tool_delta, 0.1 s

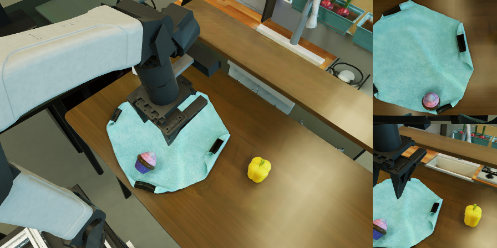R -61 480 305, 14 98 12, 69 -1 -72, 74. Camera 619, 0 83 55, 100 0 0

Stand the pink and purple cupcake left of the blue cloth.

R467492527499481501500
